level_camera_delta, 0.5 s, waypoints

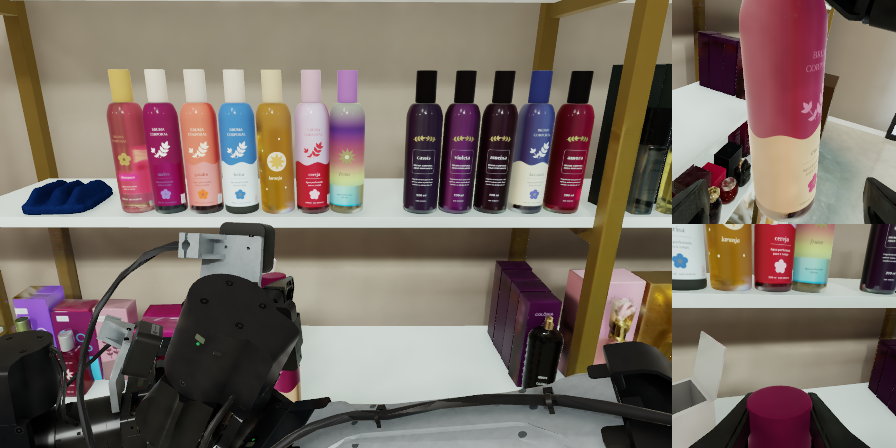R -64 211 425, 23 -7 97, 97 -6 -23, 25. L -120 325 384, 94 3 34, 34 -18 -92, 75. Camera 498, 0 32 95, 100 0 0

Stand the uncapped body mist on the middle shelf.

R500498500500500501475 L556502520500520493499
